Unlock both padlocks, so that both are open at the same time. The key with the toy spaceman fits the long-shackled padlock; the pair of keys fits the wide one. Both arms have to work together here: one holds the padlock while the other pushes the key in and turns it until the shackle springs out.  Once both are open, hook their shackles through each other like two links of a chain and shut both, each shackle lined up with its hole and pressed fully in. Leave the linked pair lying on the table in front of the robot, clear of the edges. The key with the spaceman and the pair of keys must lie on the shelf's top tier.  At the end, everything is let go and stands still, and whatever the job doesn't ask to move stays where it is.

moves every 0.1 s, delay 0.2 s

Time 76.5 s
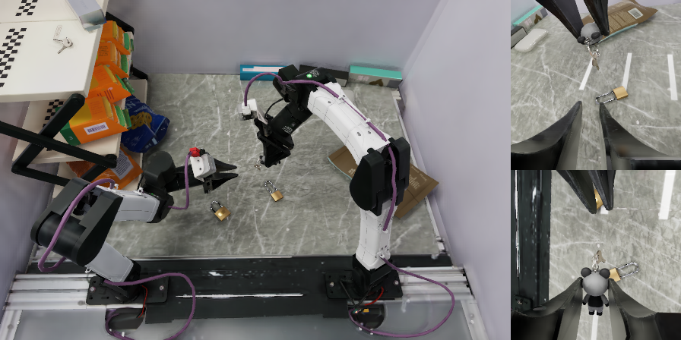C559 R510688372438573470489529595029 L493694369596498527527520406018

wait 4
L505499501495504496500
L510496502490507492500
L515494503487510489500
L517488502486510487500
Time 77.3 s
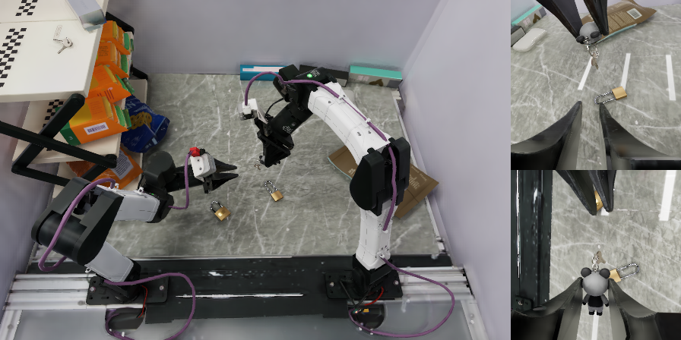C559 R510688372438573470489529595029 L494695369597498525525515404018

L516484500492508489500
L516483499497505492500
L515485499500503495500
L516489498501502496500
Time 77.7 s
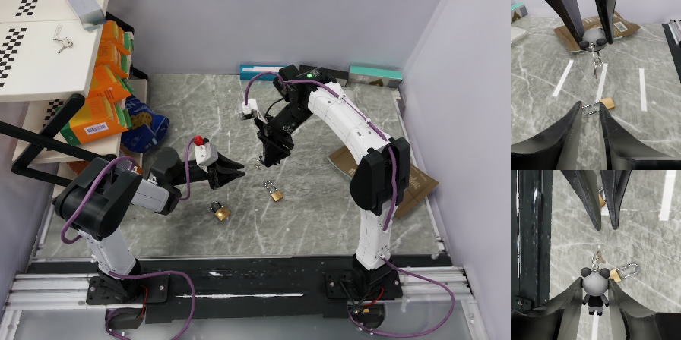C559 R510688372438573470489529595029 L498694371598491519520501402018

L514494499
L512497500
L511497501
L509495502
